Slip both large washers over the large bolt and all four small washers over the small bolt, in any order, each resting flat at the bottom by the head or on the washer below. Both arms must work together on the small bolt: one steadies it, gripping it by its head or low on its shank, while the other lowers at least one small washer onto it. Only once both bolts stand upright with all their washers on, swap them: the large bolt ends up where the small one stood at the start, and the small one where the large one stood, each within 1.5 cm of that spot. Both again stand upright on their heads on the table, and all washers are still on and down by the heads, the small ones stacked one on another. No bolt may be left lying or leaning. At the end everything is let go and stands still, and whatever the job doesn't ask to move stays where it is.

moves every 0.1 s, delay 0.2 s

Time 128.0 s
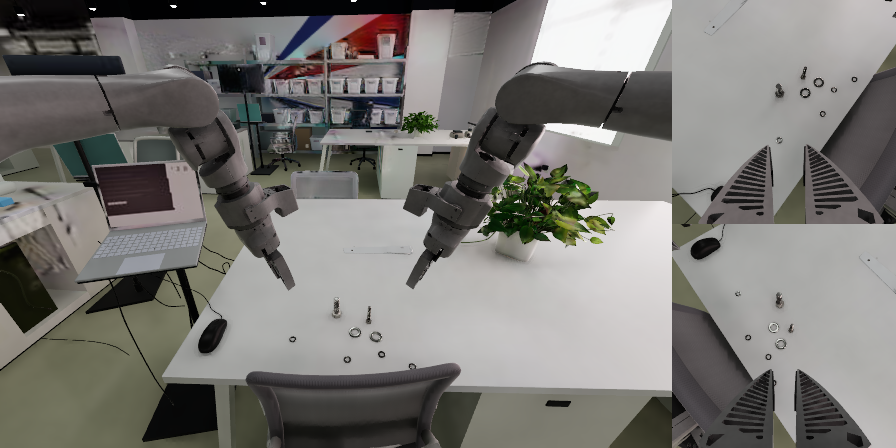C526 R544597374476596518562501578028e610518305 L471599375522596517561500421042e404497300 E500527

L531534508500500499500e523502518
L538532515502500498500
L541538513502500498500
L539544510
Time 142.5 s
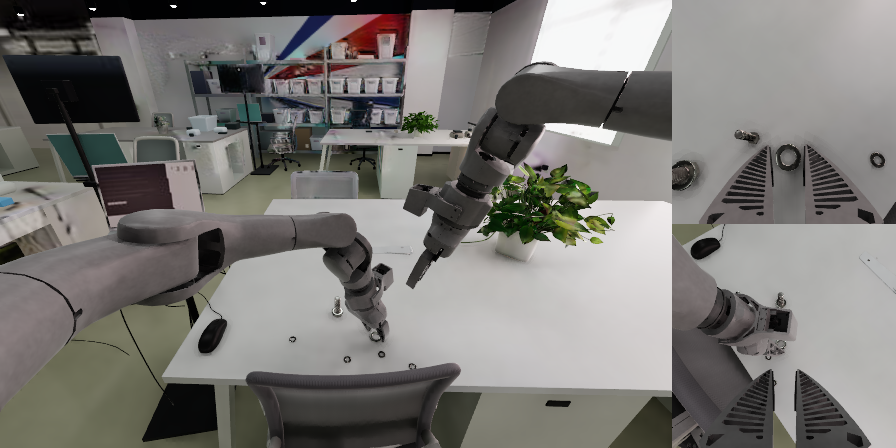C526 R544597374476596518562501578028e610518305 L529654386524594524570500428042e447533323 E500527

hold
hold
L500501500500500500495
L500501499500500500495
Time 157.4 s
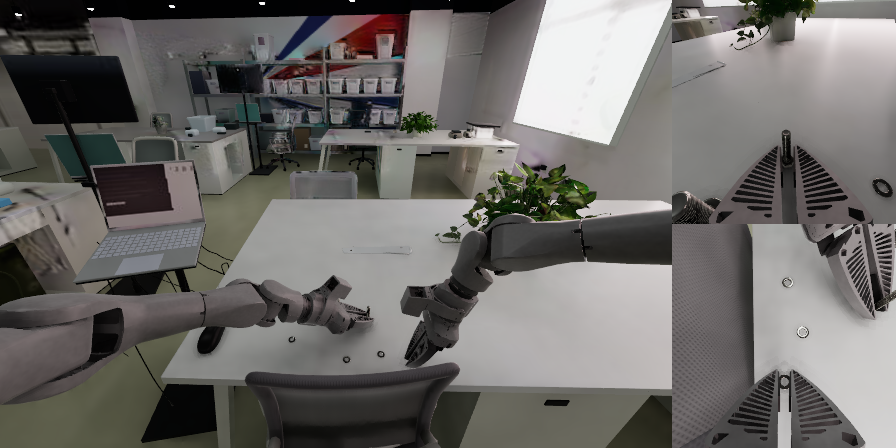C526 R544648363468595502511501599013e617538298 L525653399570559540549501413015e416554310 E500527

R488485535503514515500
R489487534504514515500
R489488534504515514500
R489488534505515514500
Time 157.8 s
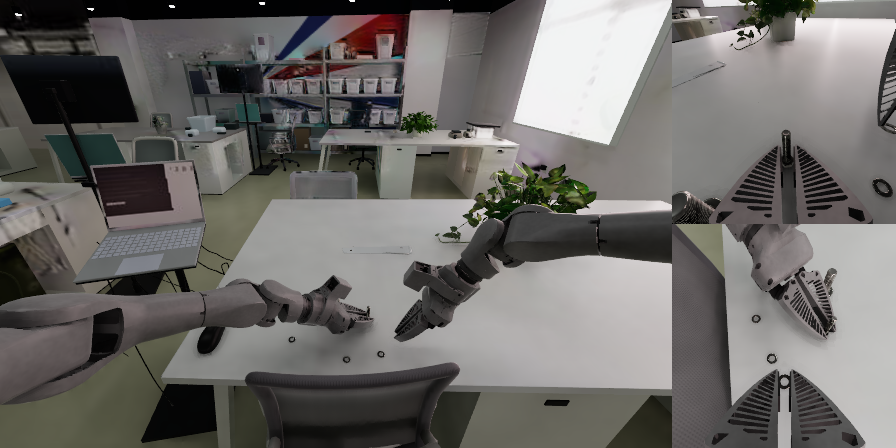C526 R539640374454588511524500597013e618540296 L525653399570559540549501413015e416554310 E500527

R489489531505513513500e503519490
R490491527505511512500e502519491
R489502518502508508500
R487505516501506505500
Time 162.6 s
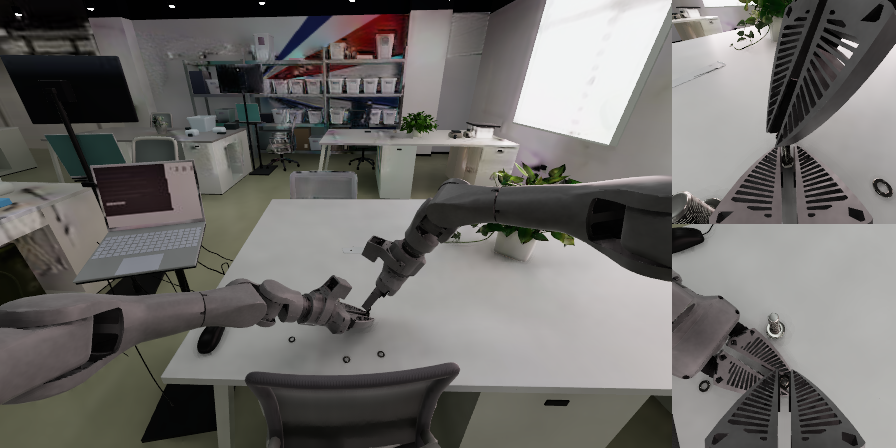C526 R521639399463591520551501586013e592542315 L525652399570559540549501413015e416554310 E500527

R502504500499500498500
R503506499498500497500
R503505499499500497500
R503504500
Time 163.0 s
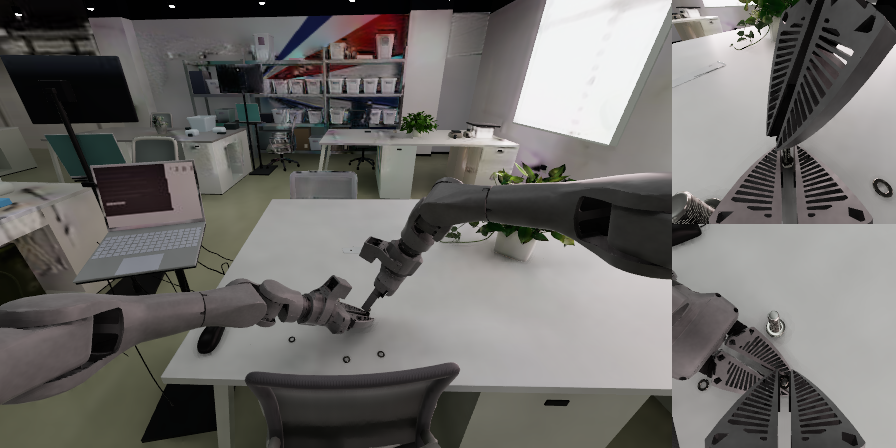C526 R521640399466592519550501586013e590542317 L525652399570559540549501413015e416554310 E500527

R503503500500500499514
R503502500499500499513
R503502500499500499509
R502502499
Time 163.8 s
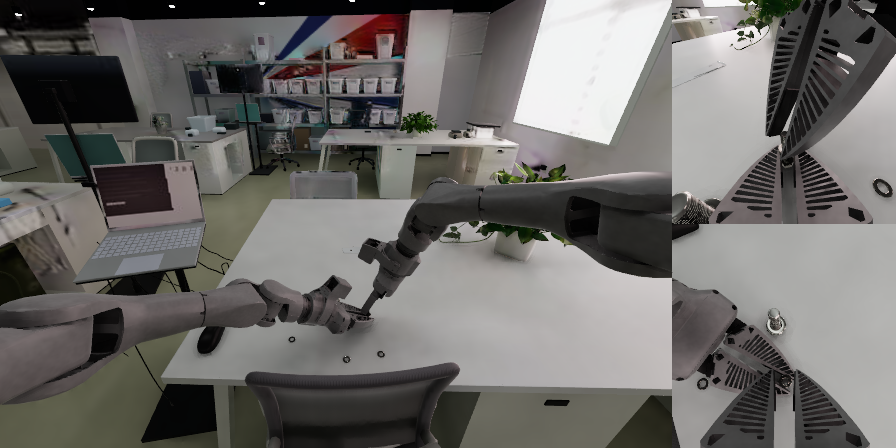C526 R521641398467593517550501586024e588542317 L525652399570559540549501413015e416554310 E500527

hold
hold
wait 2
R500495500 L500501500500500500518
R500491500 L500501500500500500519
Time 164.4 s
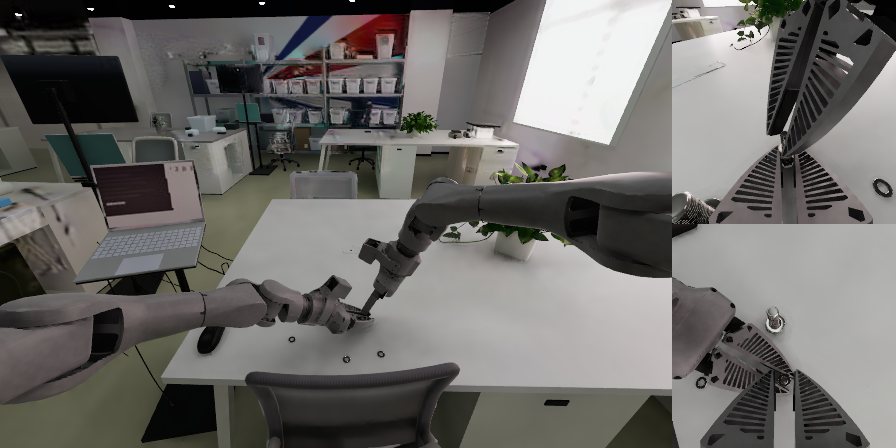C526 R521641398468593517550501586024e588542317 L525652399570559540549501413015e416554310 E500527

R500480499500500500511 L496498498500500500512
R500472499500500500511 L492496495
R502475494500500500506 L481492490
R503482488500499500500 L472488487
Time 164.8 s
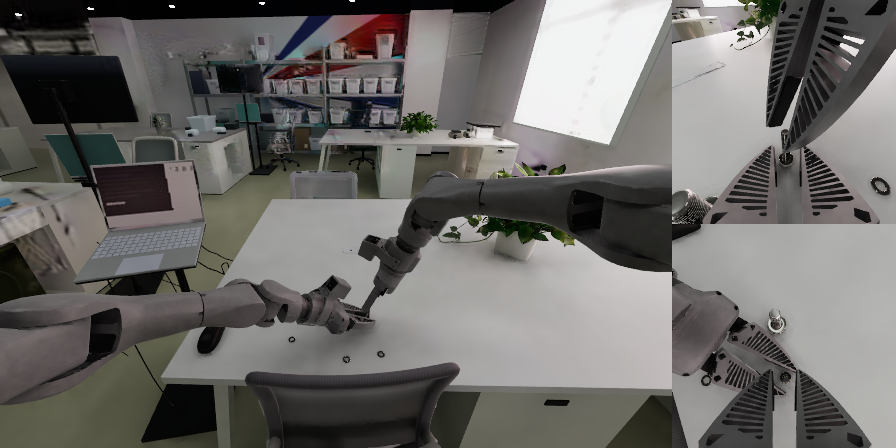C526 R521637398469594517550501587031e588540317 L524652398570559540549501413032e414553309 E500527

R506498478500498499500 L461485489499499501500
R507509471500498499500 L455482493499497502500
R509518463498497499500 L448480499498496503500
R511524457498497498500 L444479503498495503500
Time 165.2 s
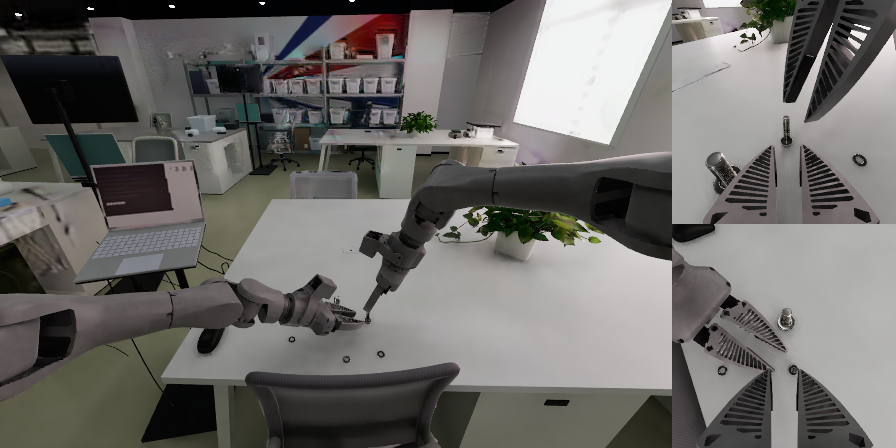C526 R523633391470594516547500588033e593536316 L514647393570560540549501413032e405549304 E500527

R511526460498498498495e521517485 L443478506498494503500e473483475
R510525464498498498495e517518486 L443478506498494504500e476484475
R508525475498499499495 L443486501497495504500
R505523484499499500495 L443484502497495504500
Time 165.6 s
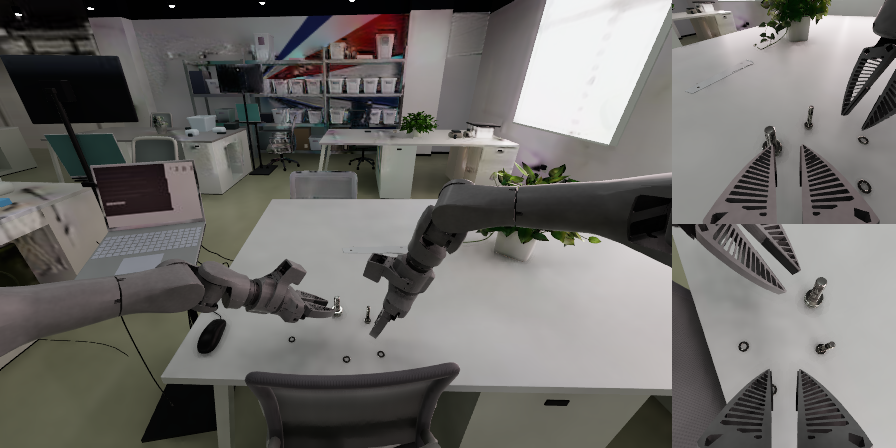C526 R526641377472595514543500590031e601540311 L493637395565563543555501417032e394541295 E500527

R503516494500500500495 L444477506498494504500
R501510497 L445477506497494504500
R500506500 L450480505497495503512
R499505500 L454481506498495502512
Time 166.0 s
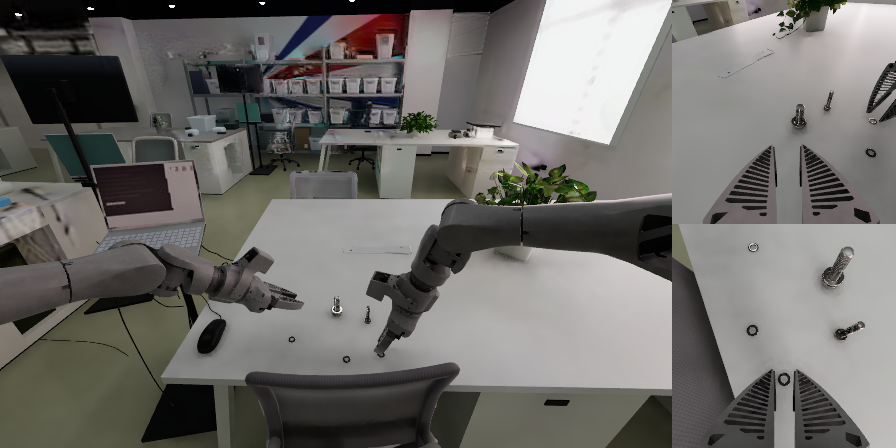C526 R527647371473596512542500591024e603544309 L473632395559568545560501420032e387534288 E500527

R500503500 L462485505499496502507
L468487504499497502500
L479492503e497500493
L485494503e498502495
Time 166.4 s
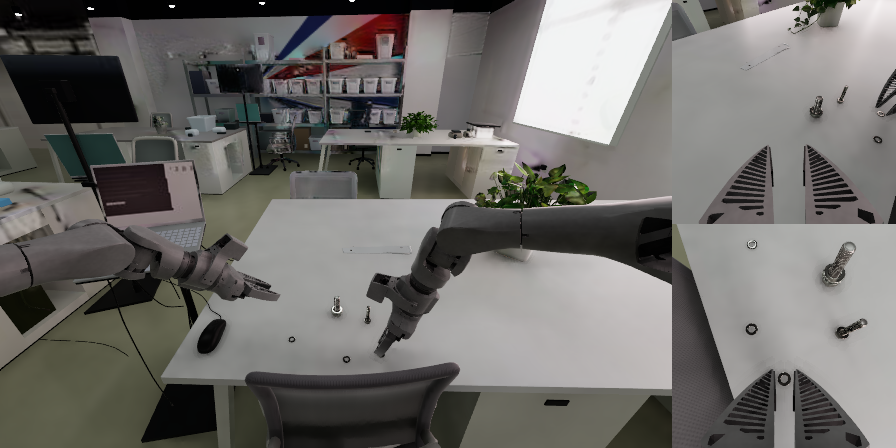C526 R528649371473596512542500591024e603544309 L455625396553571545565500424042e384529282 E500527

L493507495
L496505498
L498502500
L498502500
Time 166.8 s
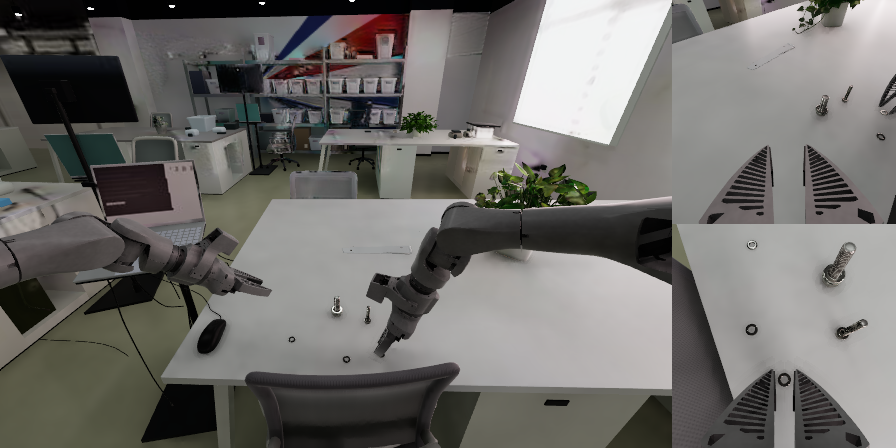C526 R527649371473595512542500591024e603544309 L451622397553572546565501424042e383528280 E500527

L499502499
L499502499
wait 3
R499503500
R499506500
R499507500
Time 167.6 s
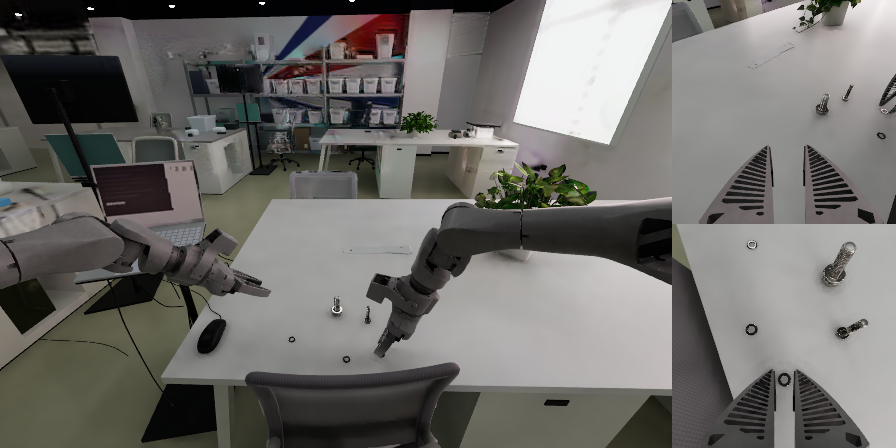C526 R527649371473595512542500591024e603545309 L450623397552572546565501424042e383528280 E500527

R498506501
R497504501
R497503500
R498502500
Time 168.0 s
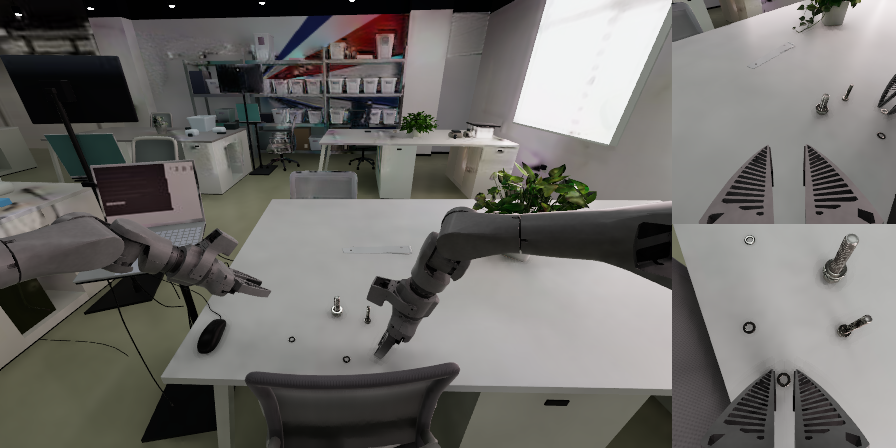C526 R528651371473595512543500590024e603546308 L450623397552572546565501424042e383528280 E500527

R498502500
R498501500
R497501500
R497501500
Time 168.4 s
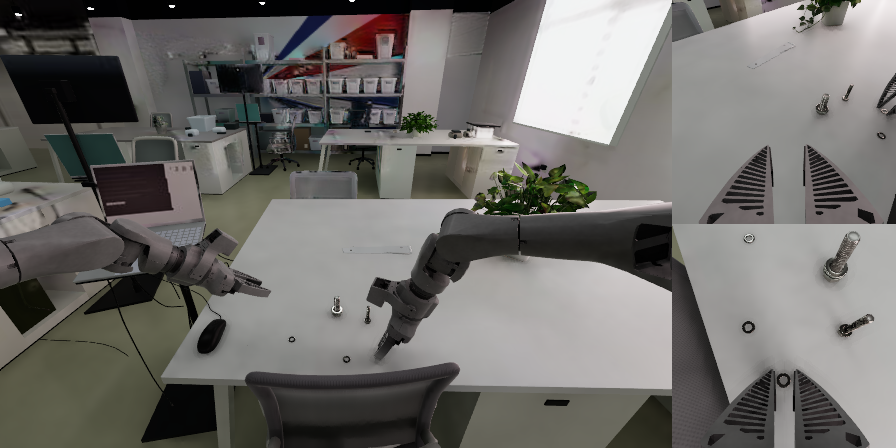C526 R528652371473595513543500590024e603546308 L450623397552572546565501424042e383528280 E500527

R498501500
R498501499500500500495
R498501499500500500495
R498501500500500500495
R499500501500500500495
R499499501500500500495
R499500501500500500495
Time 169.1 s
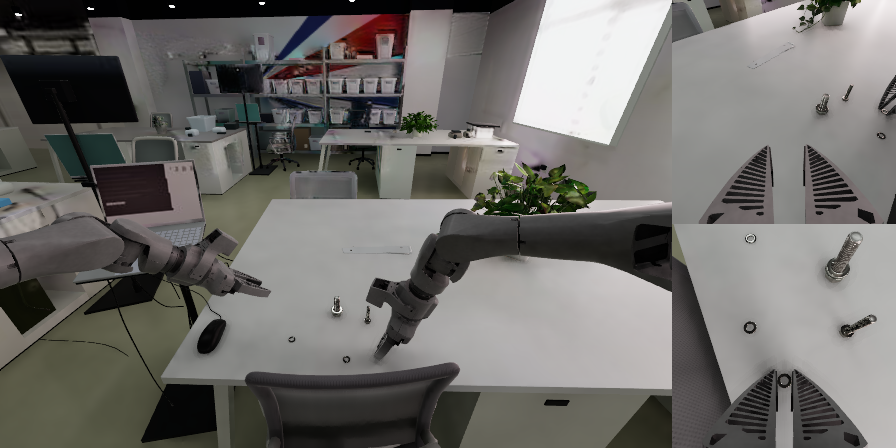C526 R527652371473595512543501590019e603546308 L450623397552572546565501424042e383528280 E500527

R499500501500500500495
R499500501500500500495
R499500501500500500495
R499500501500500500495
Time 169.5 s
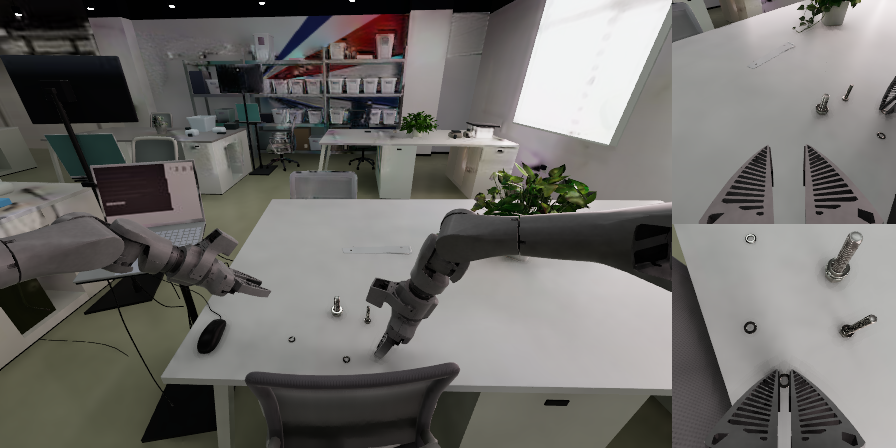C526 R527652371473595512543501590012e603546308 L450623397552572546565501424042e383528280 E500527

R499500500500500500495
R499500500500500500508
hold
hold
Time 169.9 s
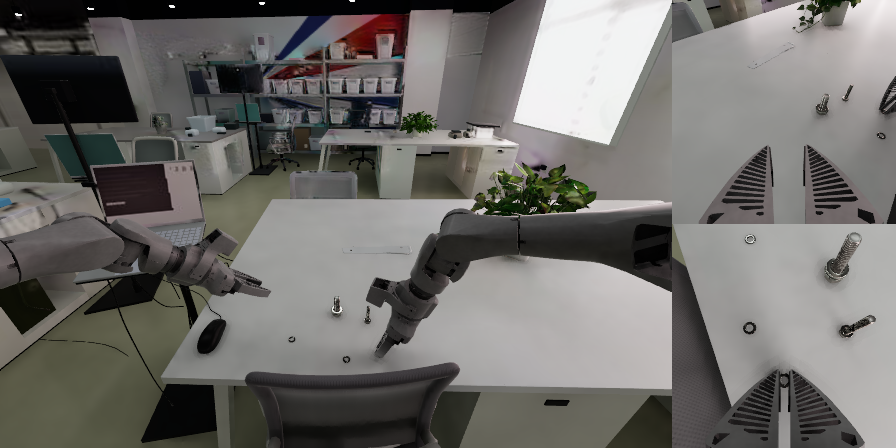C526 R527652371473595512543501590011e603546308 L450623397552572546565501424042e383528280 E500527

hold
R499499500
R499498500
R499498500500500500514
R499498500500500500511
R499499499499500500506
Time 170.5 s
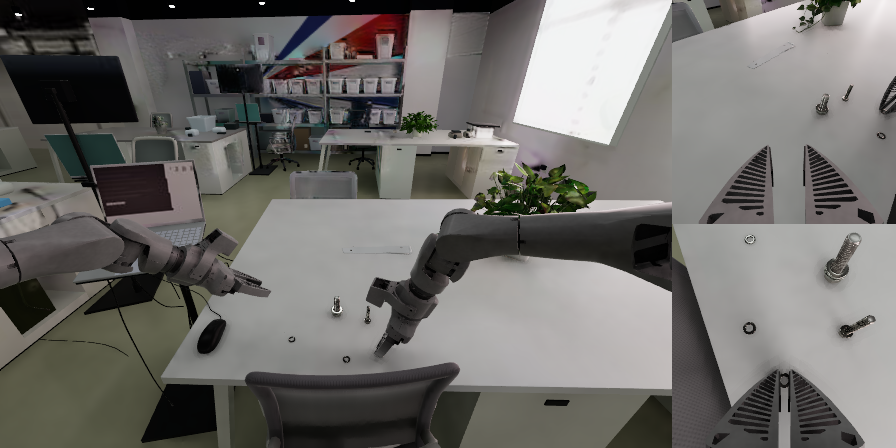C526 R527652371473595513543500590013e603546308 L450623397552572546565501424042e383528280 E500527

hold
hold
R498498500
R498497500
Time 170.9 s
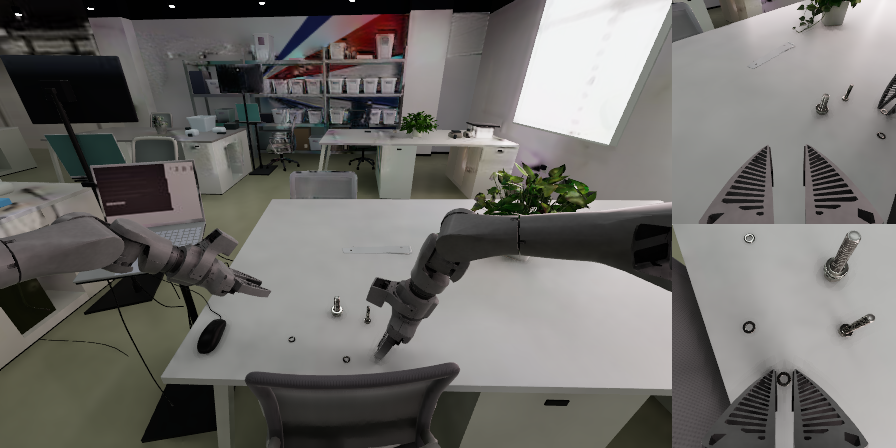C526 R528652371473595512543501590020e603546309 L450623397552572546565501424042e383528280 E500527

R499495500
R499495501
R499495500
R500497500
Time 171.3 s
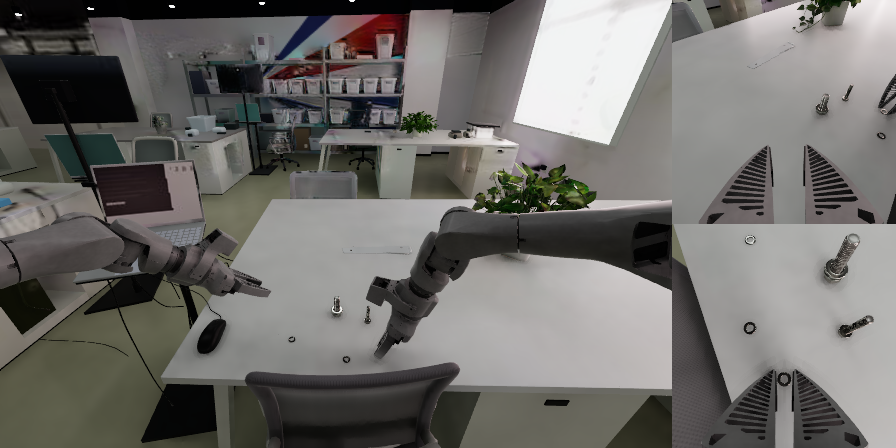C526 R527651371473596512543501590020e603546309 L450623397552572546565501424042e383528280 E500527

hold
hold
hold
R500500501
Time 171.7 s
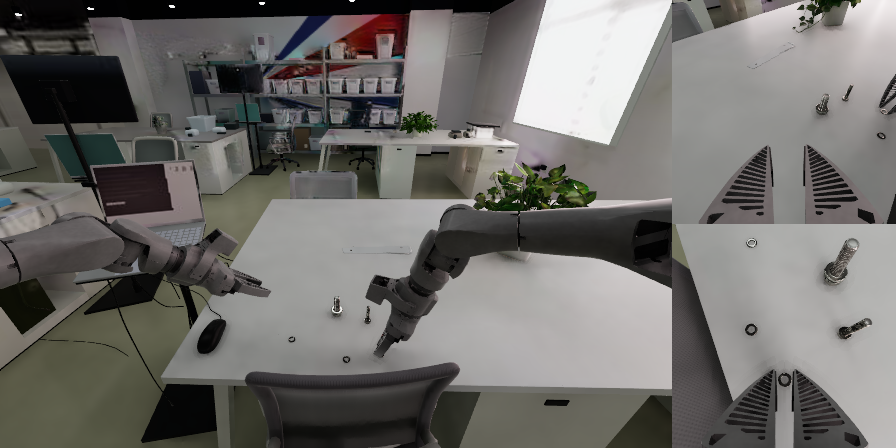C526 R527650371473595512543501590020e603545309 L450623397552572546565501424042e383528280 E500527

R499501501
R499503501
R499505501
R498506500
R498506499
R498505499
R499505500
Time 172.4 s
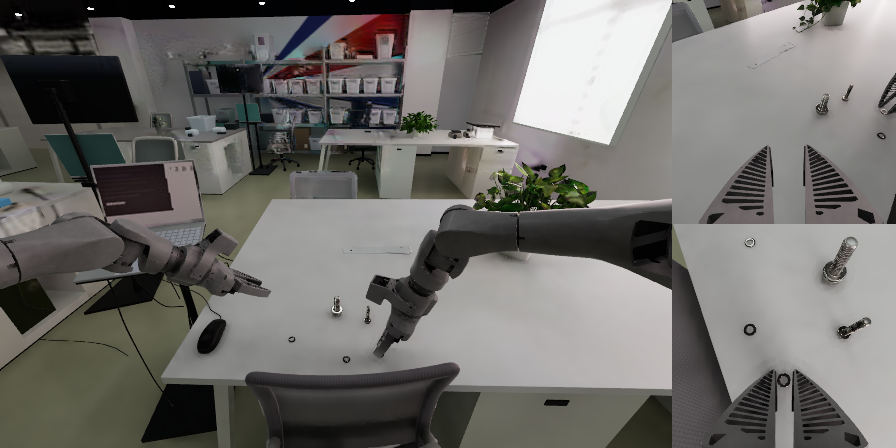C526 R527651371473595512543501590020e602545309 L450623397552572546565501424042e383528280 E500527

R499504500
R499504500
R499503500
R499503500
R500503500501499500495
R500502500500499500495
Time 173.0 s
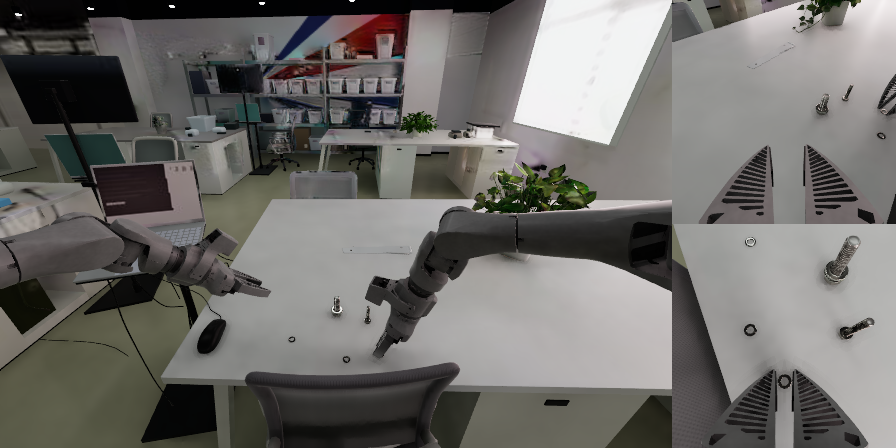C526 R527651371473595512543501590020e602546309 L450623397552572546565501424042e383528280 E500527

R500501499500500500495
R501500500500500500495
R500500499500500500495
R500500499500500500495
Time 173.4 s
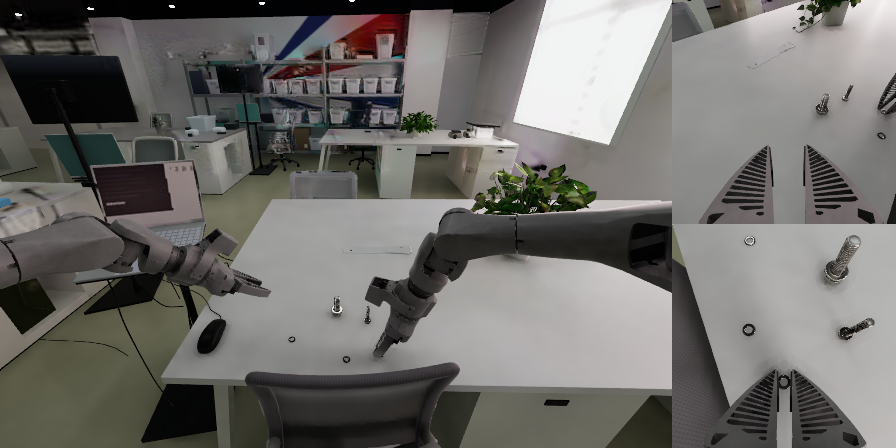C526 R527652372473595512543500591015e602546309 L450623397552572546565501424042e383528280 E500527

R500500499500500500495
R501501500500500500495
R501501500500501500496
hold
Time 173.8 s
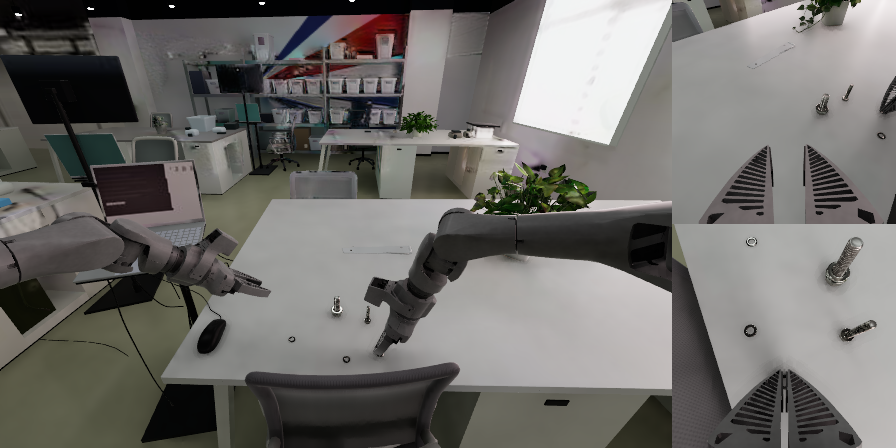C526 R526652371472595512542500591003e602546309 L450623397552572546565501424042e383528280 E500527

hold
hold
hold
R500500500500500500508
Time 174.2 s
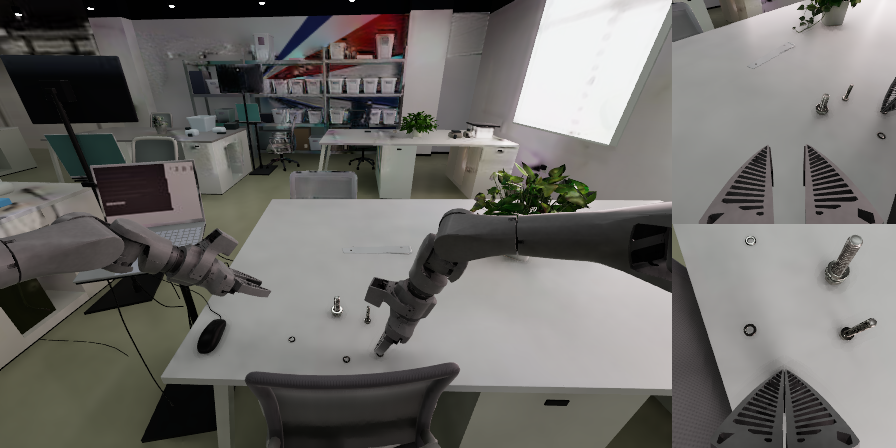C526 R526652371473595513543500590000e602546309 L450623397552572546565501424042e383528280 E500527

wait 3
R500497500
R500495500
R500494501500500500522
R500493503500500500522
R500495503500500500514
R499497502
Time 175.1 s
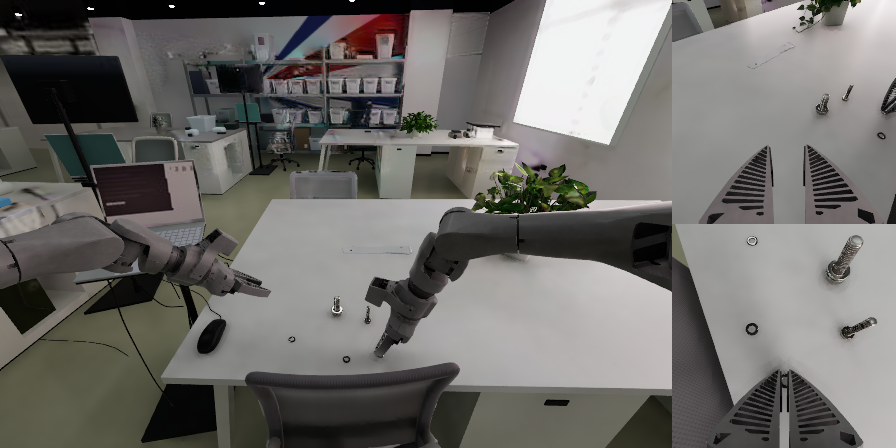C526 R527651371473595512543501590013e603546309 L450623397552572546565501424042e383528280 E500527

R499498502
R499498502
R499498502
R499498502
hold
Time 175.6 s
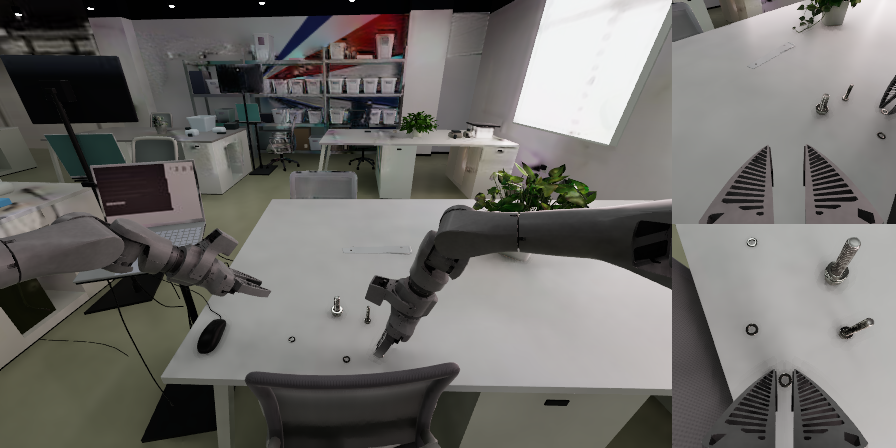C526 R527650371473596512543501590020e603545309 L450623397552572546565501424042e383528280 E500527

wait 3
R499502500
R499503500
R499505499
R499506499
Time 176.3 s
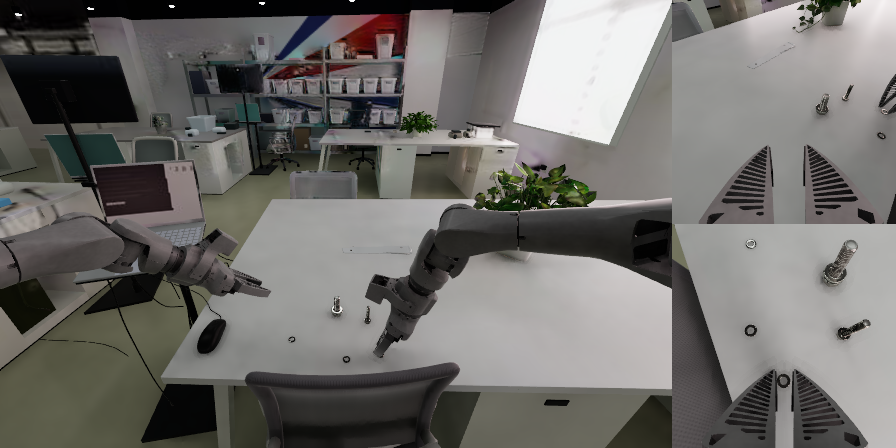C526 R527650371473595512543501590020e603545309 L450623397552572546565501424042e383528280 E500527

R499507499
R499506499
R500506499
R500505500
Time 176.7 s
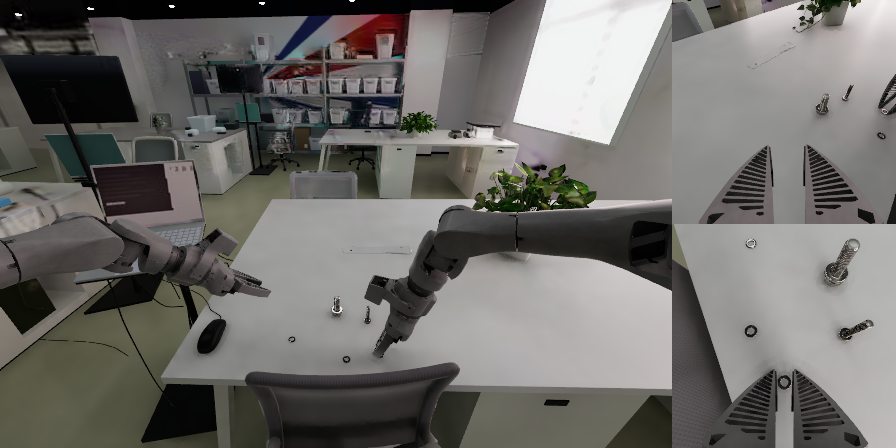C526 R526651371473595512543501590020e602546309 L450623397552572546565501424042e383528280 E500527

R501504500
R501504499
R501504499
R501503499
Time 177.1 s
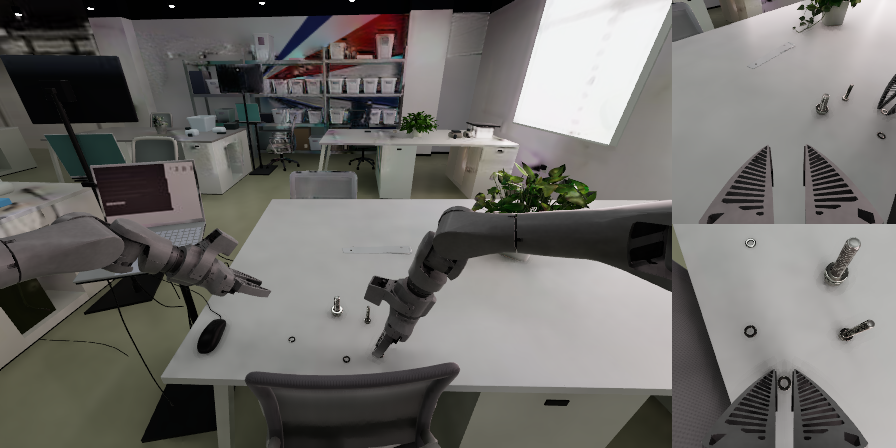C526 R526651371473595512543501590020e602546309 L450623397552572546565501424042e383528280 E500527

R501502500500500500495
R500502500500500500495
R500501499500500500495
R501501500500500500495
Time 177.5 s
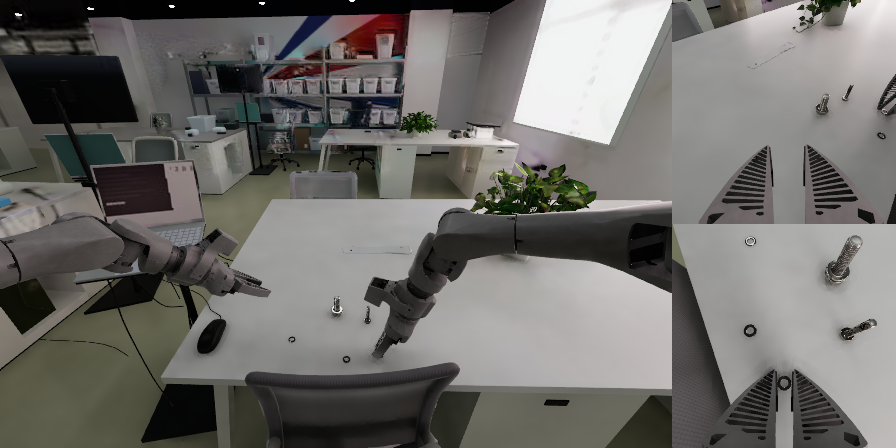C526 R526652371473595512543501590017e602546309 L450623397552572546565501424042e383528280 E500527

R501501500500500500495
R501500500500500500495
R501500500500500500495
R501500500500500500495
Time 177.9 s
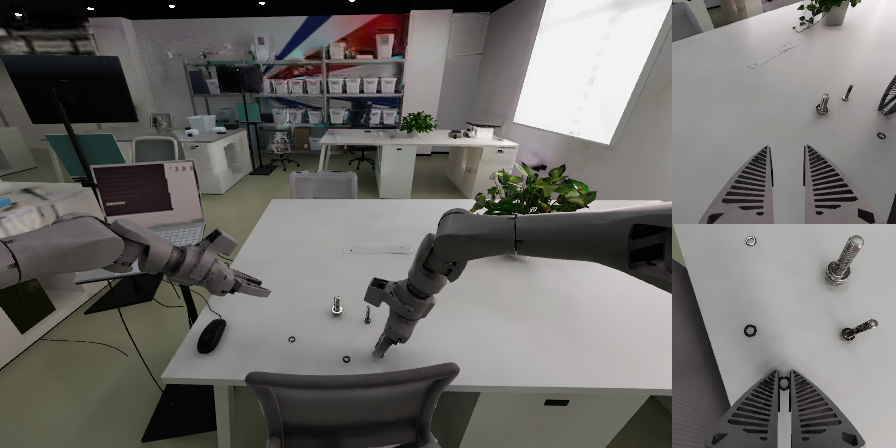C526 R526652371473595512543501590013e602546309 L450623397552572546565501424042e383528280 E500527

R501500500500500500508
hold
hold
hold
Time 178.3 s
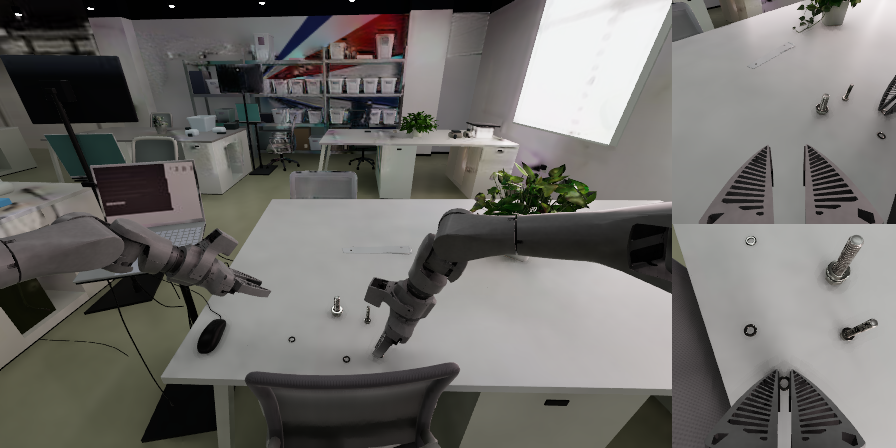C526 R526652371473595512543500590013e602546309 L450623397552572546565501424042e383528280 E500527

R500495500
R500490500
R501480507501501503500
R501472513503501507500
R504471525507503513500
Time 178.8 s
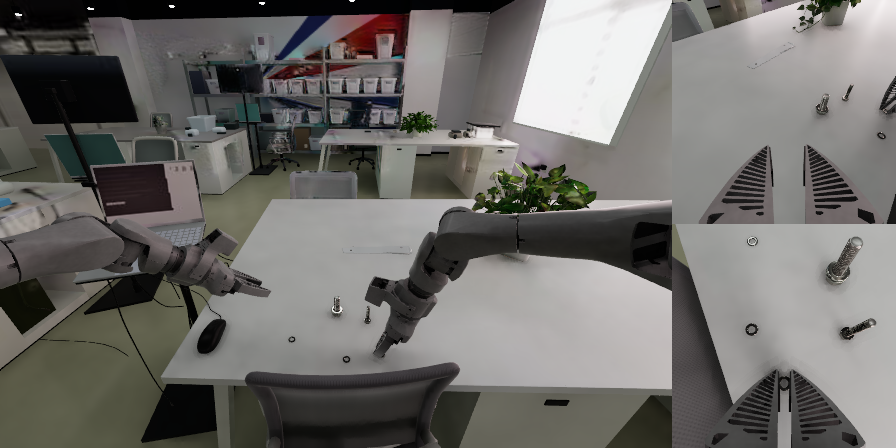C526 R527650371472595512542501591013e604546308 L450623397552572546565501424042e383528280 E500527

R506474532509504516500
R509478533509504517500
R509481531509504518500
R509484530508504516500
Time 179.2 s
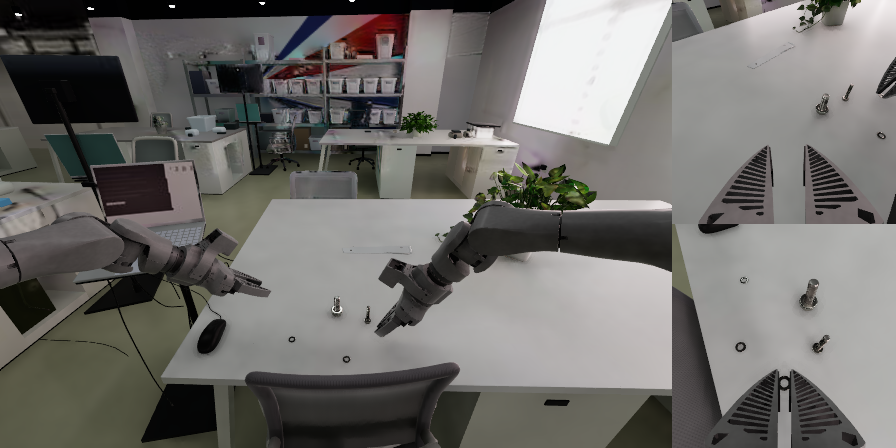C526 R528640380456587521545500589013e612545301 L450623397552572546565501424042e383528280 E500527

R508487527507504514500
R499493523505503510500e502516492
R493499519504502506500e495516500
R491506509501501503500
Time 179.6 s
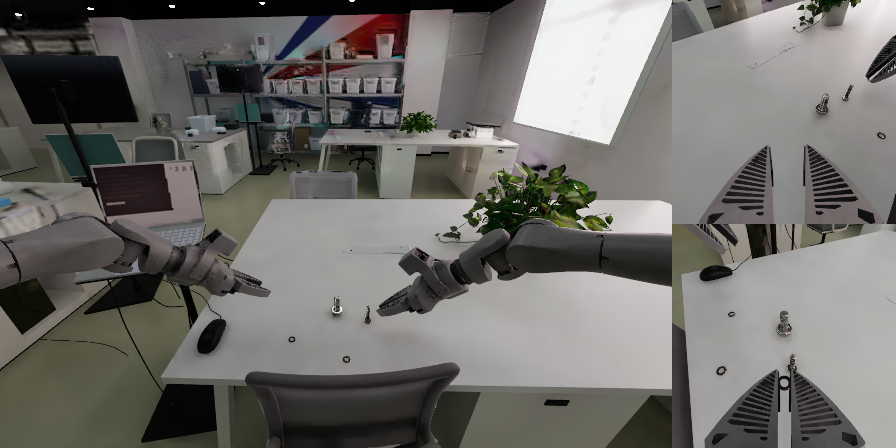C526 R530634391441573533549501587013e618549293 L450623397552572546565501424042e383528280 E500527

R490505505
R492500505
R493499504
R495498503
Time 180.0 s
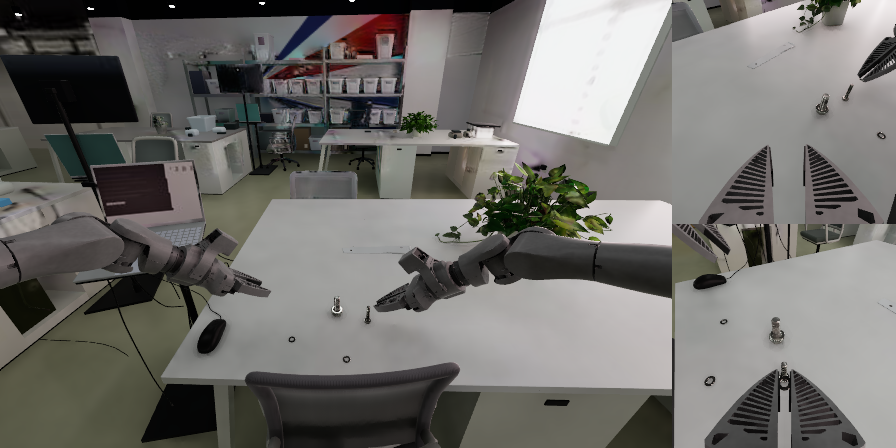C526 R528635394438571535550501587013e617552293 L450623397552572546565501424042e383528280 E500527

R495498503
R496497502
R496497502
R496497502
R496497502
R497499501
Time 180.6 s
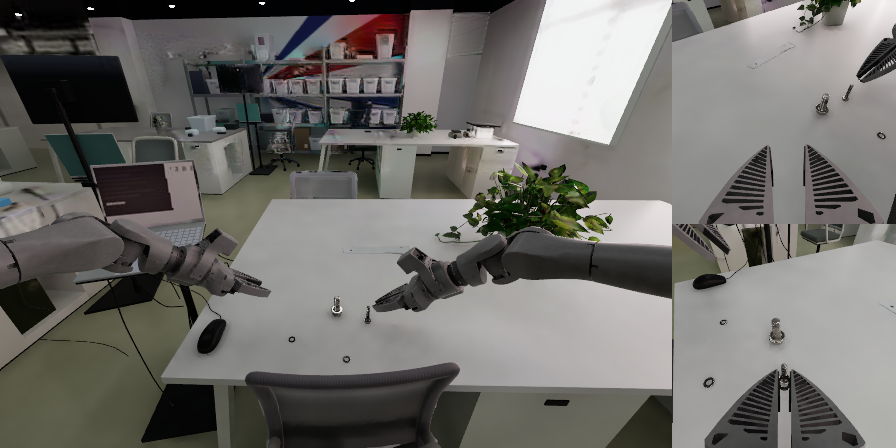C526 R528635395438571535550501587013e617552293 L450623397552572546565501424042e383528280 E500527

R498500500
hold
hold
hold
